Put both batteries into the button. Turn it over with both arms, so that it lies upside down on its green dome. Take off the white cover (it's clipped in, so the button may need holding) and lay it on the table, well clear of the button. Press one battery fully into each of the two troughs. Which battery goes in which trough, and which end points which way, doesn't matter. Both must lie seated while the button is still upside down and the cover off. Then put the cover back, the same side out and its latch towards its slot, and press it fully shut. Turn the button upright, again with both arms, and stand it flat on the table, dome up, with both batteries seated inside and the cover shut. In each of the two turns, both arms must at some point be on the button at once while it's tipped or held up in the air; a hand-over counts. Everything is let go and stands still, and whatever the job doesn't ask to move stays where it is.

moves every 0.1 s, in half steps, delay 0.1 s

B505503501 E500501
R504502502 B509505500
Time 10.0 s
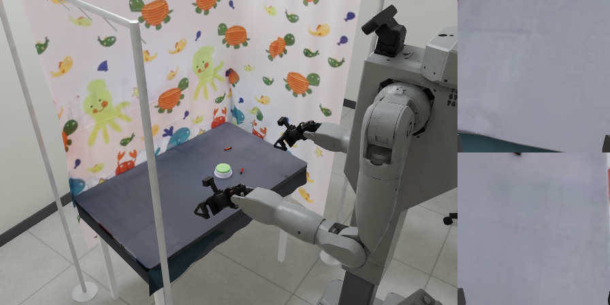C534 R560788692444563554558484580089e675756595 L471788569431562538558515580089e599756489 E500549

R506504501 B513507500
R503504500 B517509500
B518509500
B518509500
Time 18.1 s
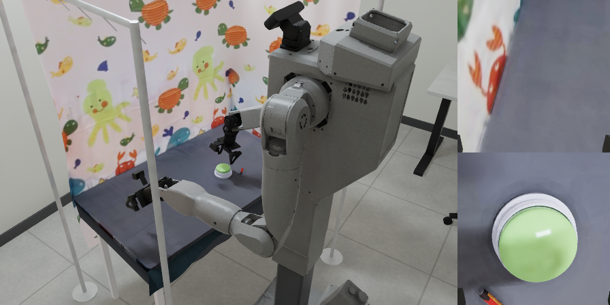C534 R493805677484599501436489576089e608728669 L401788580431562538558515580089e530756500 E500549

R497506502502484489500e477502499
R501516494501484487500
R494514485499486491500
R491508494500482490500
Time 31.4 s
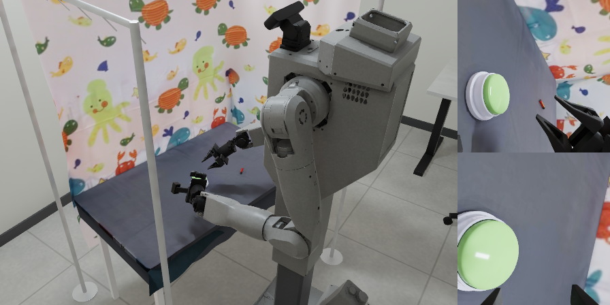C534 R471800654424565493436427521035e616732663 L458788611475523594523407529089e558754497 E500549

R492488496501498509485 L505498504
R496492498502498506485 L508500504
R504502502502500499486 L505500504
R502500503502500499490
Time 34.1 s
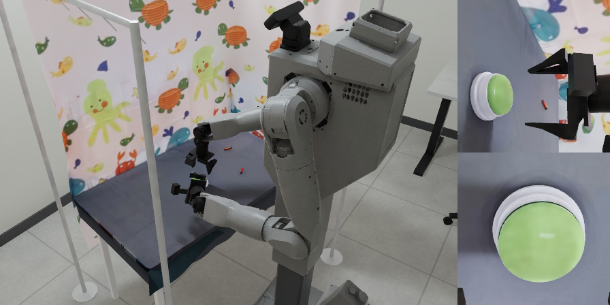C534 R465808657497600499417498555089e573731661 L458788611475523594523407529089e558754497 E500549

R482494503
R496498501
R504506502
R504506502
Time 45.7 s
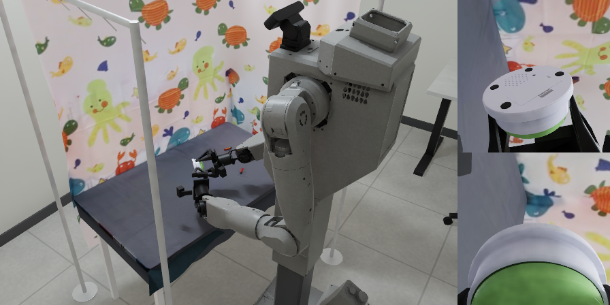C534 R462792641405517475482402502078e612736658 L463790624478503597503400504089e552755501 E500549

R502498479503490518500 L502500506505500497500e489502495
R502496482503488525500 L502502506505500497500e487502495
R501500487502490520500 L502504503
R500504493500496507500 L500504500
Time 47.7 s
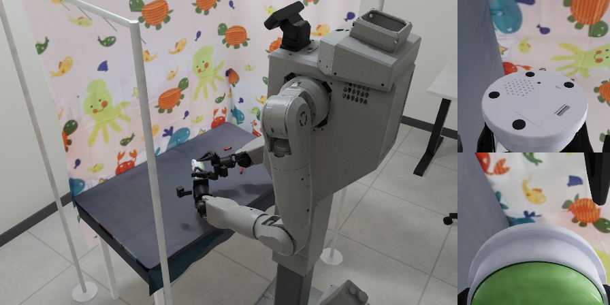C534 R462790637406502466490403523078e609739656 L462791626477501597500400501089e549756501 E500549

R502504499466500487500 L503500518e488502501
R503502500467500489500 L502500516e487502499
R500500500466502490500 L499500513
R500500500465502488500 L495502506
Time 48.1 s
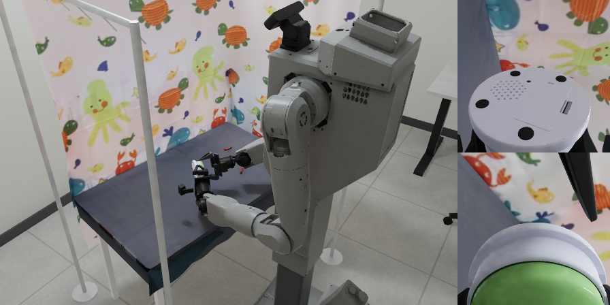C534 R462791637406502466481413546078e610739655 L464790630478500598499400500089e548756503 E500549

R502502499466500487500 L497502510
R503502498467498489500 L499502513
R501498502466500490500 L499502513
R501498502466502490500 L500500510
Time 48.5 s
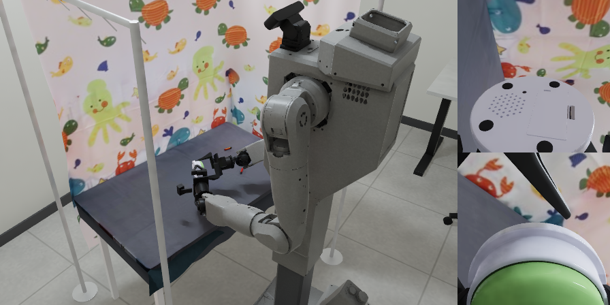C534 R462791637406502465473432568078e610740653 L462791631477500597500400500089e547756504 E500549

R501502502481502494500 L503500508
R503504498 L503500505e495500493
L502500503e495500493
hold
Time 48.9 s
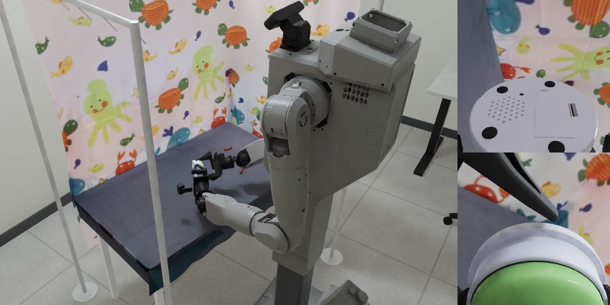C534 R462791637406501466473439574078e610740653 L463791632477500597500400500089e546756504 E500549

hold
hold
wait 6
L497500510
L493502517
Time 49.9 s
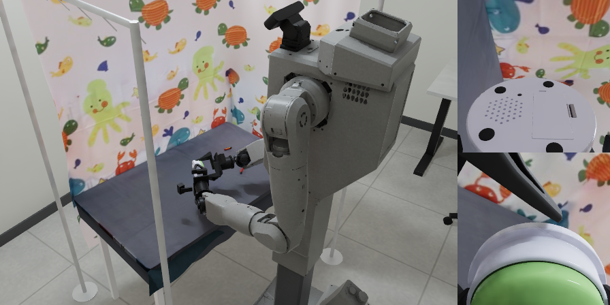C534 R462791637406501466473439574078e610741653 L462791632477500597500400500089e545756505 E500549

L491500521500500497500
L493498517
L496498515
L496502515e483502504
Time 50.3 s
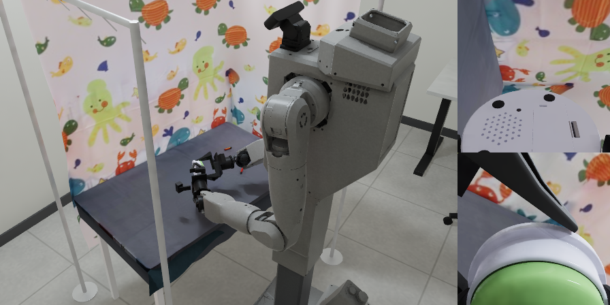C534 R462791637406501466473439574078e610741653 L460791635477500597499400500089e544756507 E500549

L497502517e482502503
L498500511
L495500506
L496500505
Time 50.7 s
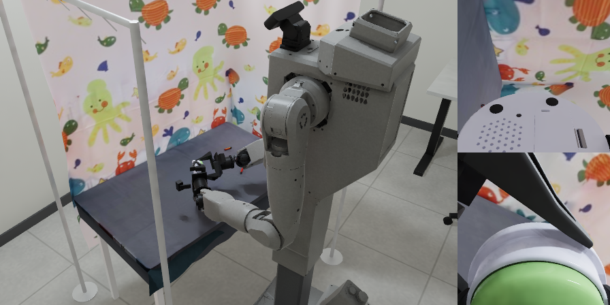C534 R462791637406501466473439574078e610741653 L460791638478500597498400499089e542757508 E500549

L498500504
hold
L498500501500500500460
L498500501500500500460
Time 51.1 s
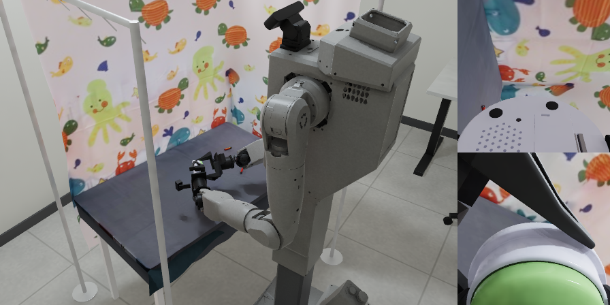C534 R462791637406501466473439574078e610741653 L460791638478500597498400499089e541757508 E500549

L500500500500500500460
L501500502500500500460
L500500500500500500460
hold
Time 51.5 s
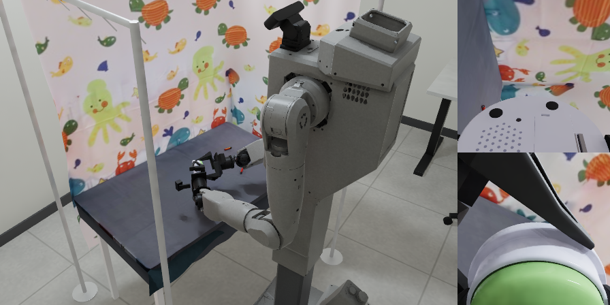C534 R462791637406501466473439574078e610741653 L460791638478500597498400499088e541757508 E500549

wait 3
R500500500500498500514
R500500500500500500507
hold
hold
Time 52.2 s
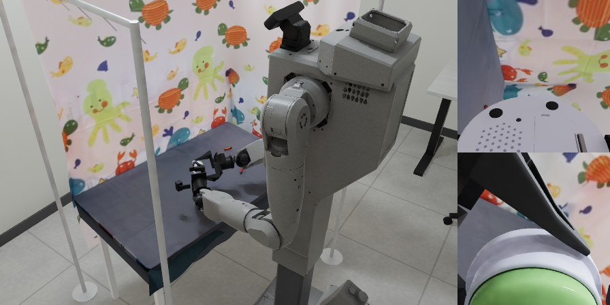C534 R462790637406501466473439574086e610741653 L460792638478501597498400501088e541757508 E500549

hold
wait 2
R508498504
R519498509
R531496512
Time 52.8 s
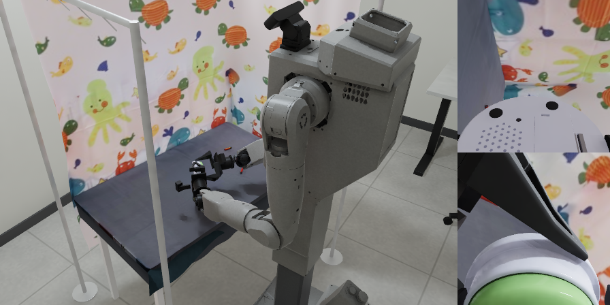C534 R462790636406501466473439574085e611740653 L460793638478501597498400501088e541757508 E500549

R541498522
R546500526508506487500 L493502500492496513490
R544498527514514478500 L484504499484494526490
R543494526516516474500 L491508509479494532490
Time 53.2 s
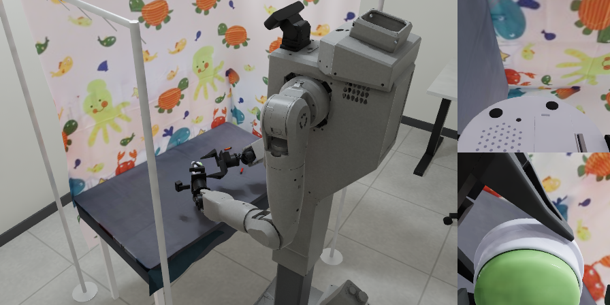C534 R469789639405507469472438573085e618737656 L459793638475503597503400504088e541757508 E500549

R542496524516516474500 L498510518481492531490
R542498524515516472500 L509512526481492531490
R540496525513516473500 L518512529482492530490
R537494530513516473495 L520512525481492528490
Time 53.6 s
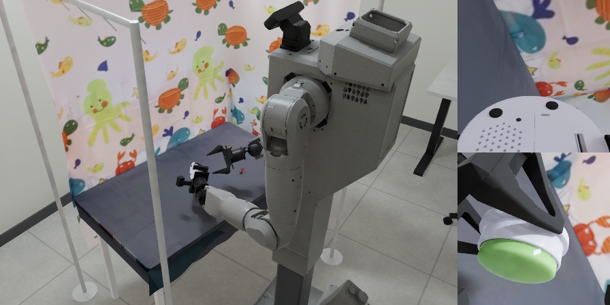C534 R476788644405528483469436570085e628731660 L459796641469511594525405520088e540757507 E500549

R534496534513516473495 L519514523481492528490
R530494535512518472492 L518514522481492531490
R527496537512518472492 L519514523481492531490
R518496539510516473492 L518516522482492530490
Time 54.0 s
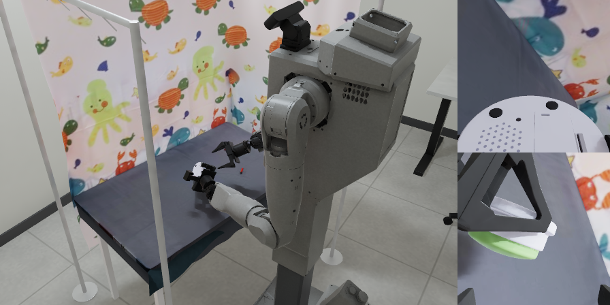C534 R482788651412547499465436568074e632727664 L463800645460517590543417535088e541757509 E500549

R510496542510518473494 L518516522482492530490
R500496544510518473500 L515518521482490530490
R488492545509518474500 L515520521481490531490
R480498544507518473500 L518518522482492530490e489500515
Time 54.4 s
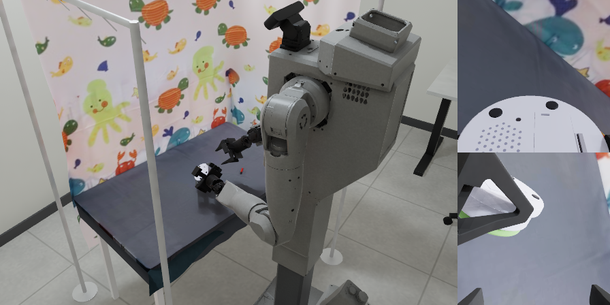C534 R486789660425565514460439569066e630726666 L466804648451519585558434548088e542757512 E500549

R473502534506516474500 L517518520482492530490e484500516
R467508529504516475500 L510520517481492531490
R477506516501510484500e456514500 L500512507488494518490e481500508
R474506516503510483500 L503510510490494517490
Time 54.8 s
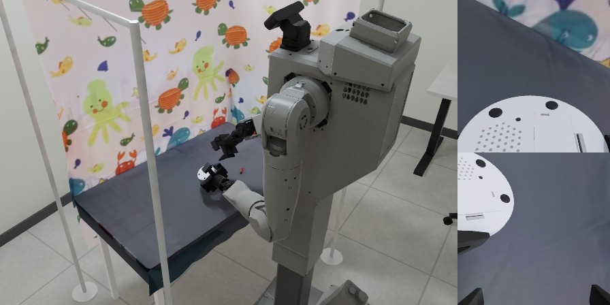C534 R481790666440577524458445572066e620728667 L470808652443519580566453559088e540756515 E500549

R477522512500512473500 L508518511484494526490
R469528515500514468500 L505524511480492534490
R455514510497510472500 L510528515481492531490
R465530496492512469500e421594372 L510526515482492530490
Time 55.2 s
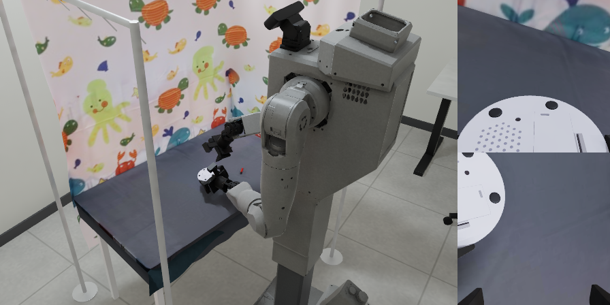C534 R477792671455585529454451574066e608732665 L471812653436517575570474566088e538756519 E500549

R487566465481506457500e415570396 L505520511482492530490e478496535
R493578456476504453500e407544429 L504514509482492530490e474496533
R488560459474498457500e412518462 L497510510490496520490
R482536471478492469500e425502488 L491510504497498507490
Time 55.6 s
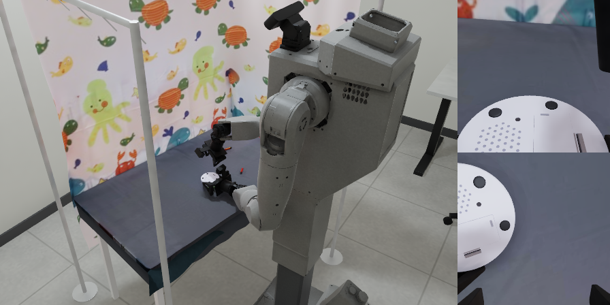C534 R476802665478596520445471578066e597742652 L474818655429513570570497572088e535755526 E500549

R479508495491492487500 L497508502
R494508502494492492500 L500506500
R504518495492490489500 L500504500
R508524487491490487500e480508480 L498504501e484500502
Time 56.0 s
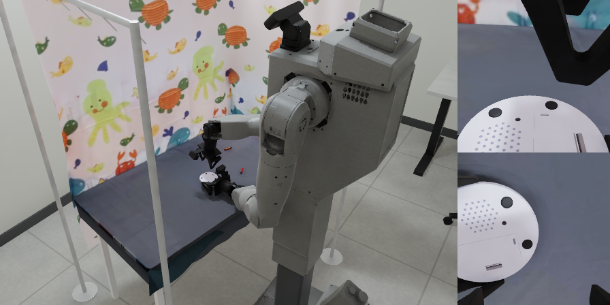C534 R472804663488599511438484577066e587741650 L473818656429512569569498572088e534755528 E500549

R503516490492492489500e481512474 L499504498e480500500
R496510488494496495500
R503514480491492491500 L494504495501498502514
R505512489492488489500 L497504495
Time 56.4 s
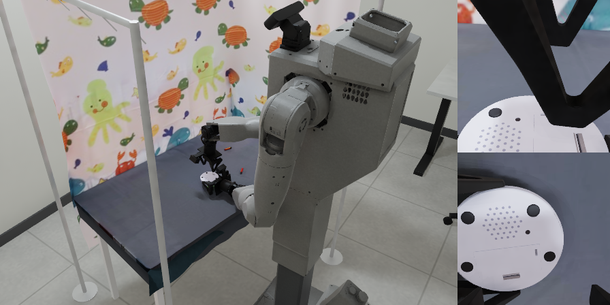C534 R474808661495600505433493574066e584742648 L473818656429511569570497572088e532755528 E500549

R504512495492486489500e478498494 L498504497
R497506500493490493500e481502491 L498504497
R497504495496496498500 Le488500497
R500502497 Le488500497
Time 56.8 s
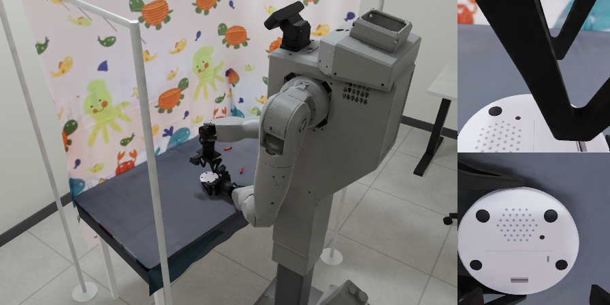C534 R474809660500600500427500569066e581742647 L473819656428511569569497573089e532755528 E500549

R502502499 L497498502
hold
R503502498
R503504498
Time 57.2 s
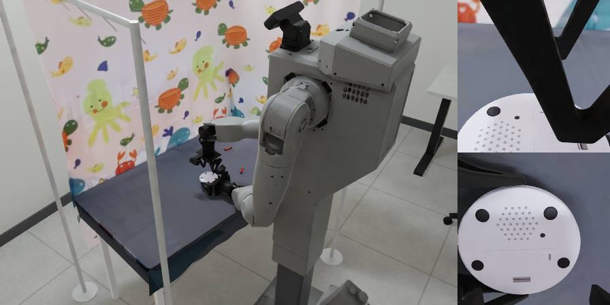C534 R474809660500600500427500569066e581742647 L473819656428511569569497572089e531755528 E500549

hold
hold
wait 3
R505514497500496500500 L500500497499500498495
R510524493 L500500500500500500495
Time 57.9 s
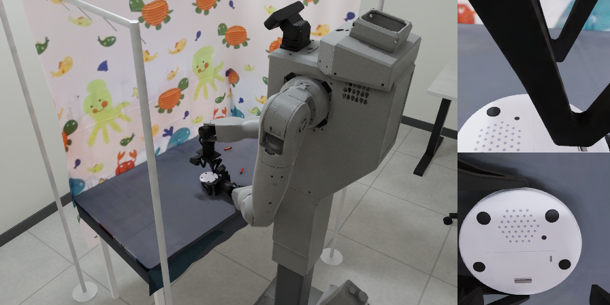C534 R474809660500600500427500568066e581742647 L473818656428511569569497572089e530755528 E500549

R511528492497496500500 L500502497500500500490
R512526489 L502502499500500500495
R507518493498496501500 L501500502500500500495
R500514497 L500500500500500500495
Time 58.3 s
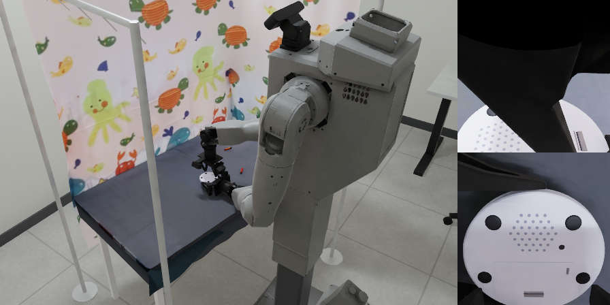C534 R476814658501600498425502566066e582743646 L473818656429511569569497572089e530755528 E500549

R499514498 L500500500500500500505e488500497
R499516498 Le485500496
R498510497
R499508498
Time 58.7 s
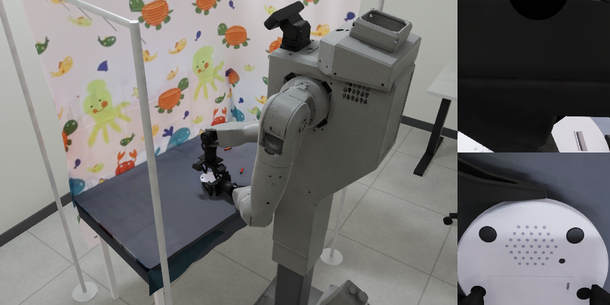C534 R476816658500600498424501565066e582744645 L473818656428511569569497572089e529755528 E500549

R499508498e496508484
R499506498e497508485
R501506494
R503504498502500499495
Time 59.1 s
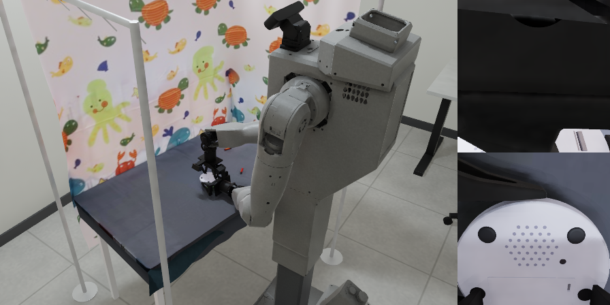C534 R476817658500600498424501565066e581744643 L473819656428511569569498572089e529755528 E500549

R503504498502500499495
R502504499500500500490
R502504499500500500490
R502504499500502500490
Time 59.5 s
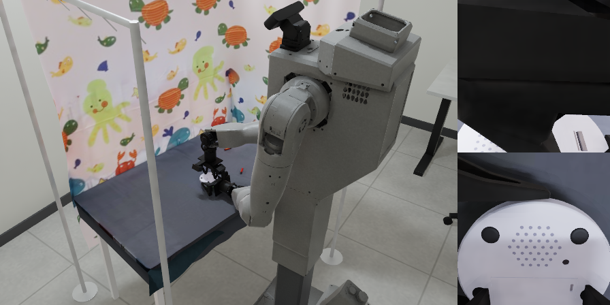C534 R476817658500600498424501565055e581744643 L473819656428511569569498572089e528755528 E500549

R502502499500502500490
R500502500500500500490
R498500501500500500490
R498500501500500500495
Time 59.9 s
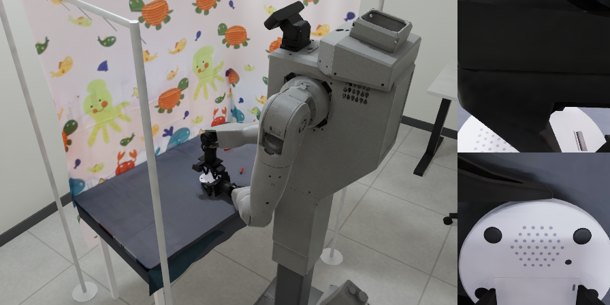C534 R476817658500600498424502565049e581744643 L473819656428512569569498572089e528755528 E500549

R500500503500500500495
R501500502500500500495
R500500500500500500505
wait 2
R500492500
R498486501
R498478501
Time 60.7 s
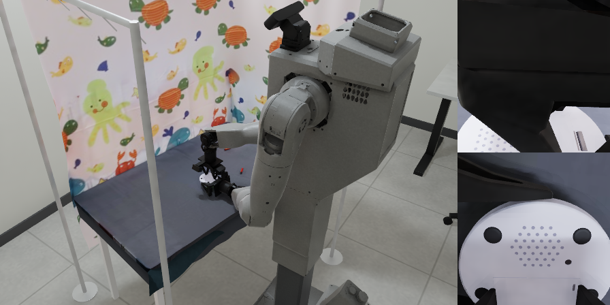C534 R476817658500600498424502565049e582744643 L473819656428511569569498572089e528755528 E500549

R499474498
R500480500
R500488497
R499492496 L500504497
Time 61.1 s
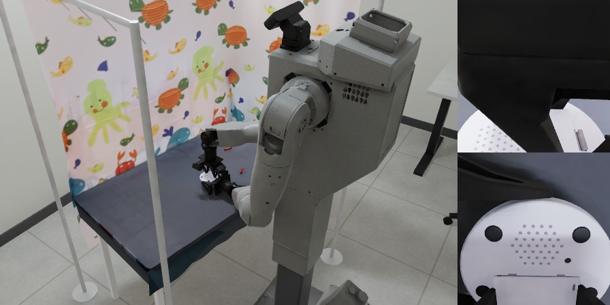C534 R476815658500600499425501566049e582744644 L473818656429510569569497572089e528755528 E500549

R500492493
R498492497
hold
hold
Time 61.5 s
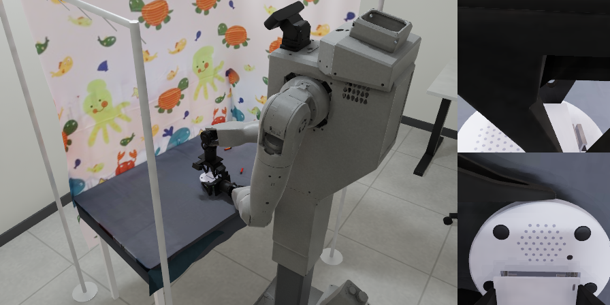C534 R476815657500600498424502565049e582744644 L473818656429511569569498572089e528755528 E500549

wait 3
R505480511
R511462522
R521464549
R527476572
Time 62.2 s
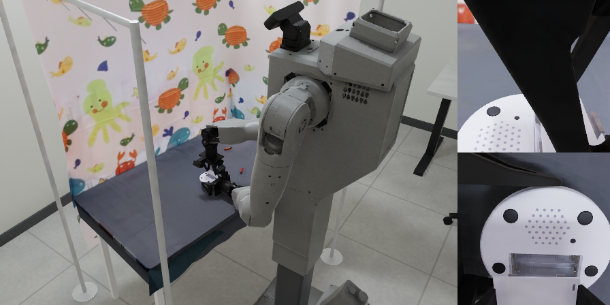C534 R478809660501600497424502565049e585743647 L473818656429511569569498572089e528755528 E500549

R528486571
R531500567
R531508564
R530510559
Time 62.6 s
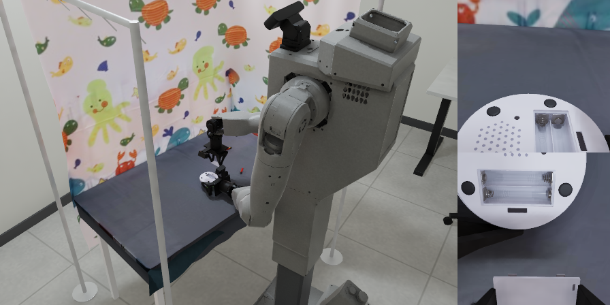C534 R483808673500600497424502565049e589740653 L473818656429511569569498572089e528755528 E500549

R529518561502502499500e517486527
R531526567e514484527
R533524567
R528532559
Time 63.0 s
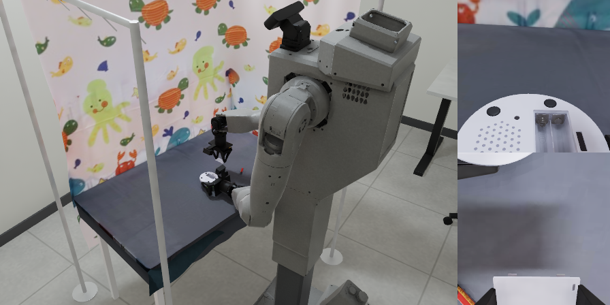C534 R489811683501600498424502565049e591738656 L473818656429511569569498572089e528755528 E500549

R522538551
R521540544
R514526527
R507524517
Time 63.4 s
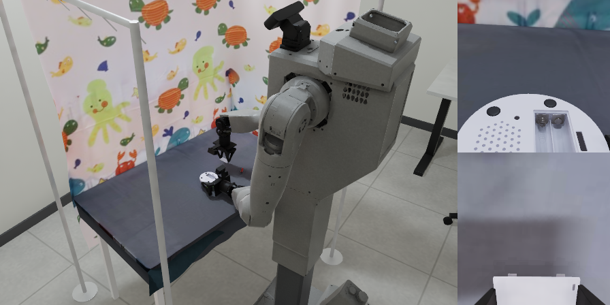C534 R493818693501600498425502566049e591738657 L473818656429511569569498572089e528755528 E500549

R503526515503500500500
R502524513
R502522506
R500518503
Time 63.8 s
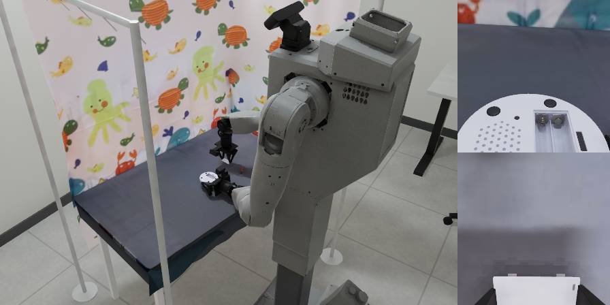C534 R495822696501600499425502566049e591738657 L473818656429511569569498572089e528755528 E500549

R500516503
R498516501
R498518501
R497514500
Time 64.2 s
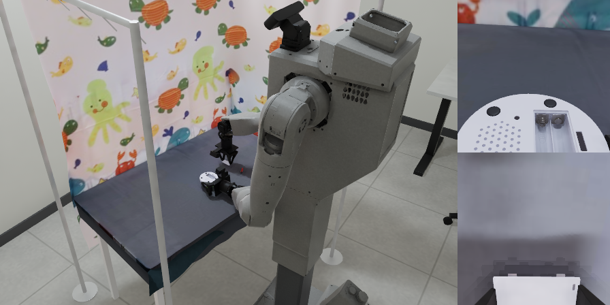C534 R495825697501600499425501566049e590738657 L473818656429511569569498572089e528755528 E500549

R496510498
R496506498500498500516
R497504500500500500516
R497502500500500500510
